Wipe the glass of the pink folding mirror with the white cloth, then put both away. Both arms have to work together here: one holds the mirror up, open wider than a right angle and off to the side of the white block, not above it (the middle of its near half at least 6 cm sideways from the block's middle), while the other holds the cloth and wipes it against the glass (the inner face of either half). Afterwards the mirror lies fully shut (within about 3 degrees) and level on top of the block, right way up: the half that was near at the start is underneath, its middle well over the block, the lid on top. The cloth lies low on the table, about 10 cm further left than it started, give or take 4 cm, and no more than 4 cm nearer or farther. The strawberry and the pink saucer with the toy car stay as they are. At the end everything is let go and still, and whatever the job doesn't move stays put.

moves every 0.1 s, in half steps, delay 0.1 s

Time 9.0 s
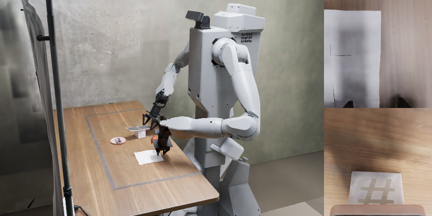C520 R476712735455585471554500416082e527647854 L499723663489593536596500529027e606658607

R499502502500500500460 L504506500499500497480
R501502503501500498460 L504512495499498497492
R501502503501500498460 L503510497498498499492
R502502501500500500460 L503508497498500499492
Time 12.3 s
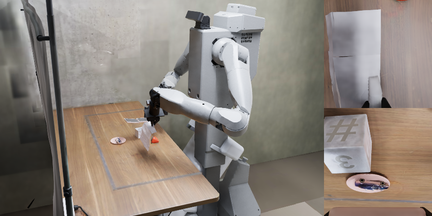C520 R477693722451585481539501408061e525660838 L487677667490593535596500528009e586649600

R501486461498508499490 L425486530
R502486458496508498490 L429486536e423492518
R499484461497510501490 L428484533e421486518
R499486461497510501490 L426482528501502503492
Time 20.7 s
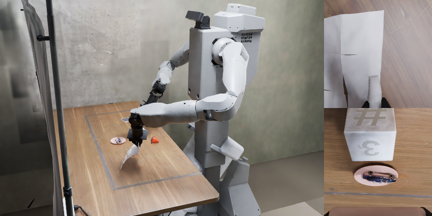C520 R470691731453585475546499411061e515643851 L472698638503592538599502488009e572626588

R506504502 L551542491
R508504497 L561546493
R507504499 L550536494
R507502499 L553540492
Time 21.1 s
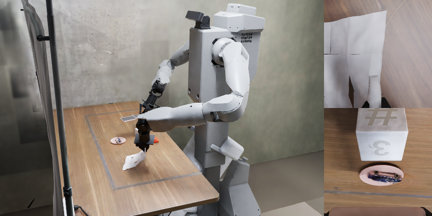C520 R469691732453585475547500412061e515641852 L483706636503592538599501489009e581626585

R504502500 L555540492
L563544493
L548534489
L551538491
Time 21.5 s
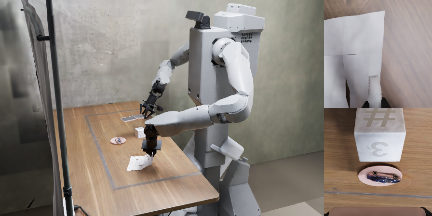C520 R470691732453585475547500412061e515641852 L492713635503593538599501489009e588626584

L554540494
L559542494
L562538491
L562536491e541502500
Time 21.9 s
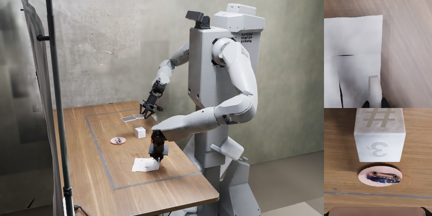C520 R470691732453585475547500412061e515641852 L501719634503593538599502489009e594626583

L537520494499502497522e528504501
L517510501501502498522
L504504502500500500517
hold
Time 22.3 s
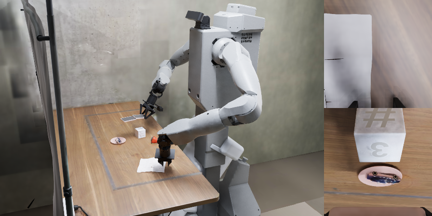C520 R470691732453585475547500412061e515641852 L506722632505593537599500488028e598626583

hold
hold
hold
L500476500
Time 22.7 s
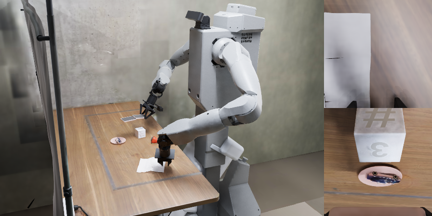C520 R470691732453585475547500412061e515641852 L506722632504593537599500489029e598625583

L500454500
L499458502
L498462495504500500500
L502468501510500497500
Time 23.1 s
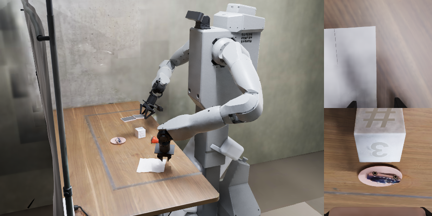C520 R470691732453585475547500412061e515641852 L505716634503592538599502487029e599624582

L505470504510500496500
L505474504510500497500
L500476504506500500500
L501480503504500500500
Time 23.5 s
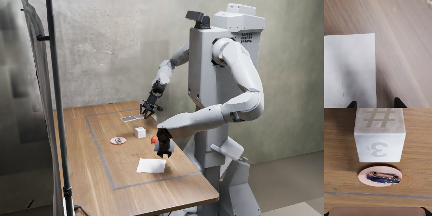C520 R470691732453585475547500412061e515641852 L506710635505590544599501488029e600622581

L504484502505500498500
L503484503507500499500
L502482501507500499500
L502484501
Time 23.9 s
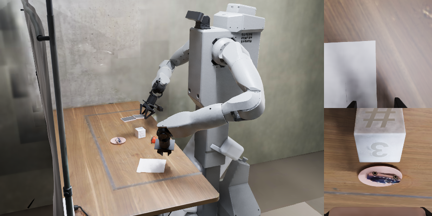C520 R470691732453585475547500412061e515641852 L506708636505588547599501488029e600621581

L501492498
L500496500
hold
hold
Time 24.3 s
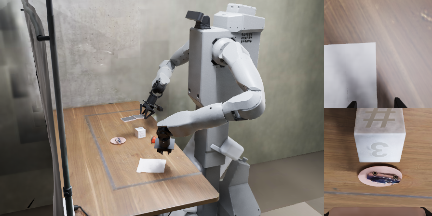C520 R470691732453585475547500412061e515641852 L506706636505588548599501488029e600621581

L485496526509494499500
L469494550517488501500
R500498500500502500490 L459496563518488503500
L459500569519488501492
L460502570520488499492
